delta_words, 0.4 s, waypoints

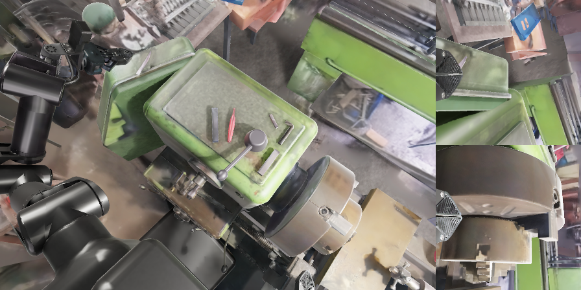R 282 853 -175, 30 38 87, 92 12 -37, 0. L -311 699 545, 60 59 54, 56 17 -81, 0. Camera 794, 0 96 30, 100 0 0

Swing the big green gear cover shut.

R right 1 up 1 tipaway 0 L left 103 down 27 away 106 tipnear 1 ccw 5 tipleft 12
